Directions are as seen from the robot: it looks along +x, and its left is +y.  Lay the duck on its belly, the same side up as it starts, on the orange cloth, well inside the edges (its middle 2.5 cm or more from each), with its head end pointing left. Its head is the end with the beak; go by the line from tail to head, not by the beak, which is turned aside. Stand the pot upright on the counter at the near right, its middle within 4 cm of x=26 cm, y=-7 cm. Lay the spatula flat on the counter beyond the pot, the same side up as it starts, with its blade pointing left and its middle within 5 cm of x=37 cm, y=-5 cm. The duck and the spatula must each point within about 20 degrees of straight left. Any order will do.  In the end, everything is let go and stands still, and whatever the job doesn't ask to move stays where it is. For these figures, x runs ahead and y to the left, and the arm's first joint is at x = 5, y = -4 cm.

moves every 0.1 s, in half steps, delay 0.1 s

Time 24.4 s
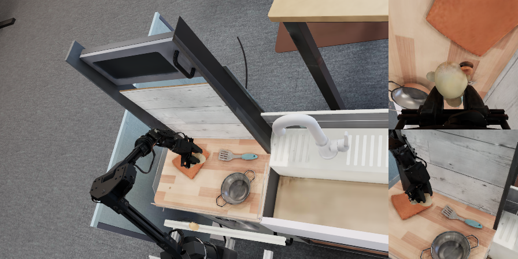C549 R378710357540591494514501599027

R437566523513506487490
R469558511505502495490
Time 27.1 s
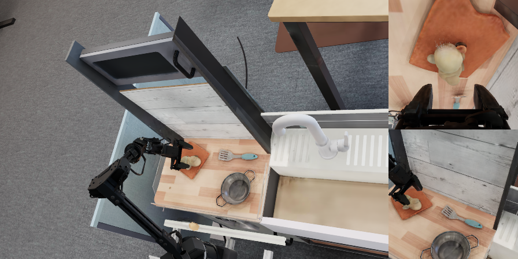C549 R368713361552586500519489597054

R491430459
R493460468
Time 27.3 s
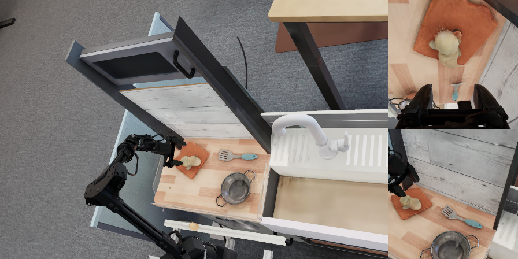C549 R367705360551586502520487597054

R497484487
R501496494
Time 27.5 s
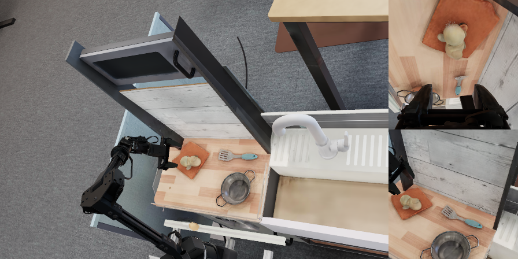C549 R366701358550586503519485597054

R501500494
R501500494
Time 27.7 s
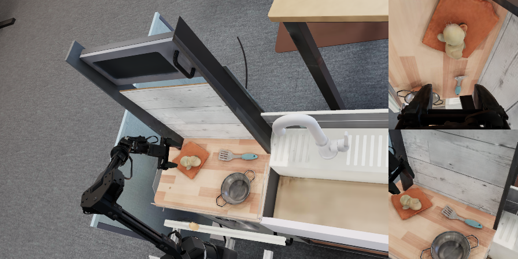C549 R366701358550586503519486597054

R501500494
R503500497
hold
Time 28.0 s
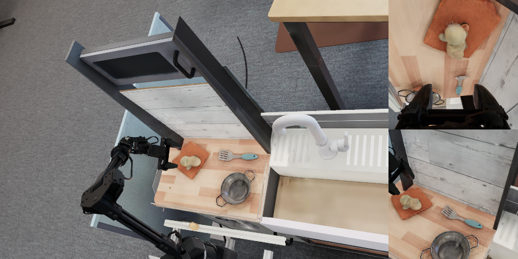C549 R366702357550586502519486597054

hold
hold
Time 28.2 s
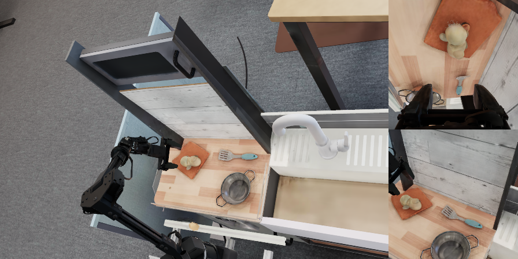C549 R366702357550586502519487597054

hold
hold
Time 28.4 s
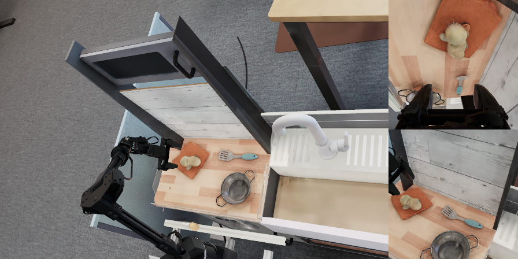C549 R366702357550586502519487597054

hold
hold
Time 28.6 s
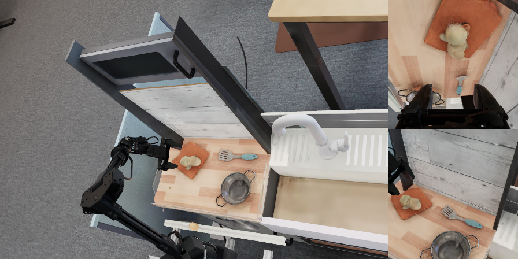C549 R366702357550586502519487597054

hold
hold
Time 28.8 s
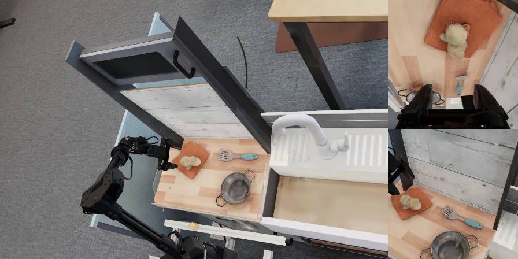C549 R366702357550586502519487597054

hold
hold
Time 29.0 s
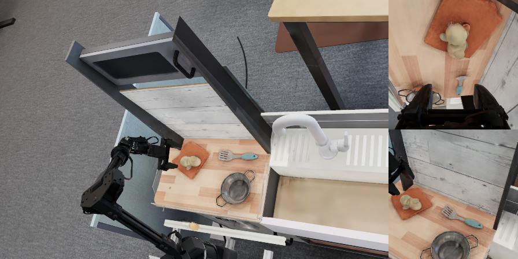C549 R366702357550586502519487597054

hold
hold
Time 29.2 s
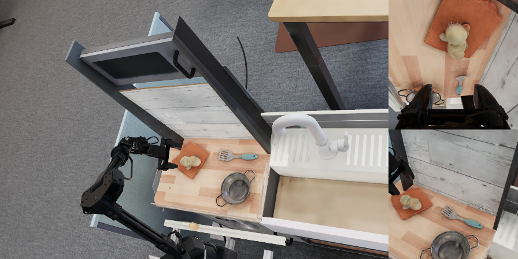C549 R366702357550586502519487597054

done
